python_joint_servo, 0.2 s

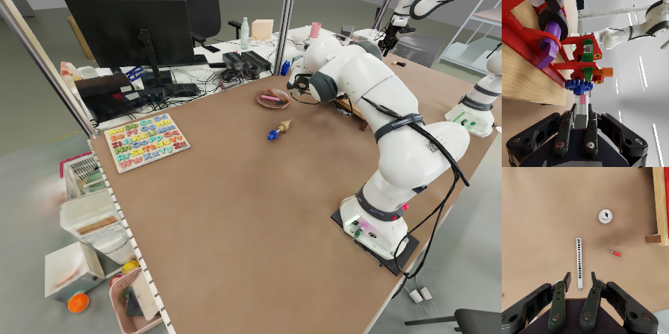R joints -22 6 29 -122 -6 128 -152, 547 -460 188, -3 -4 -100, 28 96 -5, 47. L joints -6 70 -36 -63 -33 73 37, 384 56 167, -92 -39 -7, -7 0 100, 28. Camera 4 1086 669, 47 -45 -76, -62 -78 7
right.servo_j([-0.389, 0.097, 0.509, -2.133, -0.099, 2.225, -2.649])
right.gripper.move(0.047)
left.servo_j([-0.110, 1.224, -0.628, -1.100, -0.573, 1.275, 0.643])
left.gripper.move(0.028)

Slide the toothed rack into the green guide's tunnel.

right.servo_j([-0.389, 0.186, 0.492, -2.150, -0.152, 2.330, -2.640])
right.gripper.move(0.046)
left.servo_j([-0.110, 1.224, -0.628, -1.102, -0.573, 1.276, 0.651])
